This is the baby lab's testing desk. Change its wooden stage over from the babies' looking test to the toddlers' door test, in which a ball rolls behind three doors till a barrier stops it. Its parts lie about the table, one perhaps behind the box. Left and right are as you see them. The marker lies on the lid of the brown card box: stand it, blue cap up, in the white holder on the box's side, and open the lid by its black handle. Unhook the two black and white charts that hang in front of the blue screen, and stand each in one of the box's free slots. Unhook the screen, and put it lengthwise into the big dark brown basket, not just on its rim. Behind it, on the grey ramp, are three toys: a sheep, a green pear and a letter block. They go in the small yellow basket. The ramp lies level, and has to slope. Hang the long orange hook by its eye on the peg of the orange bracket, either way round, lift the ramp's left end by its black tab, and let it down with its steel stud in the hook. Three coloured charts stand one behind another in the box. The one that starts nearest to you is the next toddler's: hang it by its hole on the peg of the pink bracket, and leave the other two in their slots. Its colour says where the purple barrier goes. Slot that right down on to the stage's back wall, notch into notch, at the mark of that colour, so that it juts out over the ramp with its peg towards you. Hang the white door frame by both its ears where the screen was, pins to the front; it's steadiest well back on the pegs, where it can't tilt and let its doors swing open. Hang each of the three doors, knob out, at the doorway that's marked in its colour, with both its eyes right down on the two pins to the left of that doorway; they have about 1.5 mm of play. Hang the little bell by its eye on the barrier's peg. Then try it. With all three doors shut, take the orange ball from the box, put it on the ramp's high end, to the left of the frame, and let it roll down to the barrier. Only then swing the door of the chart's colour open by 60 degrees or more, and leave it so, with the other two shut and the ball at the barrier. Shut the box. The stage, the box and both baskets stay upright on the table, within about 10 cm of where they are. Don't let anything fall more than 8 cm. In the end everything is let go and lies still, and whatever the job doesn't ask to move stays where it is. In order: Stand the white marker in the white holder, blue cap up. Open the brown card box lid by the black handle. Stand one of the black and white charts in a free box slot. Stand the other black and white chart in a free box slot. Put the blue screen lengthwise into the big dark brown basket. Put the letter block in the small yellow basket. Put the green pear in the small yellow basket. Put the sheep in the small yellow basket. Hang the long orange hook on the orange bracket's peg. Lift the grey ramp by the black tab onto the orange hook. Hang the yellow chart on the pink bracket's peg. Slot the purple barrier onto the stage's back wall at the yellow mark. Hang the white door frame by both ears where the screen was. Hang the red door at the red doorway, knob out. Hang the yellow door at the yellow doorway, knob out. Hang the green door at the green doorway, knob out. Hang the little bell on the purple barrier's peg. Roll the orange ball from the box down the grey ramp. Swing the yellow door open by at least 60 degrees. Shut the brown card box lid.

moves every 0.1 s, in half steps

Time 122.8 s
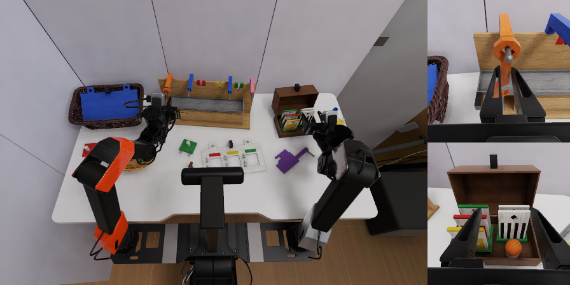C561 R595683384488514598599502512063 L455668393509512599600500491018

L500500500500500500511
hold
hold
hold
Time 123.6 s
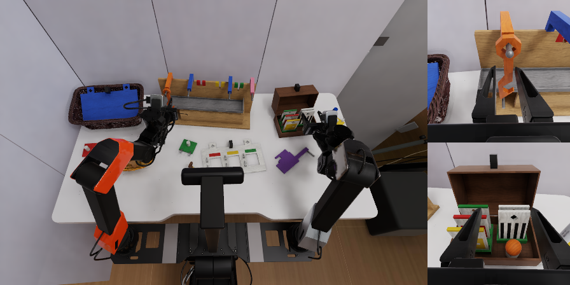C561 R595683384488514598599502512063 L454669392509513599600500491024

L498484449
L490494456502500499512
L484504468500500500512
L469536474493500503507
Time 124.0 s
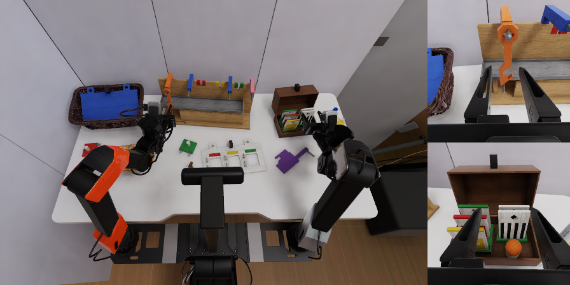C561 R595683384488514598599502512063 L453670384510514599600501490035

L461560475489500505500
L454570478486498502500
L455570482485498500500
L464558491487498499500
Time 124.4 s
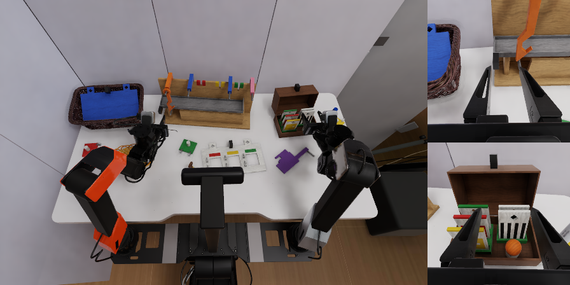C561 R595683384488514598599502512063 L444681380509522597600501491036

L472548496491500499500
L487530514
L495522528
L502514530
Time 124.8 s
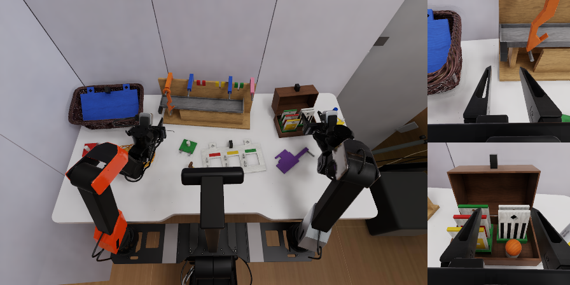C561 R595683384488514598599502512063 L442687383509525596600500491036

L503510527
L502506514
L500504506
hold
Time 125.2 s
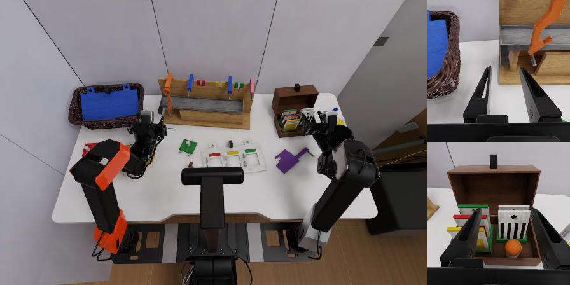C561 R595683384488514598599502512063 L442688385509525596600500491036

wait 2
L502504514498500501493
L502508525500500500493
L505512542501500502495
L505518552
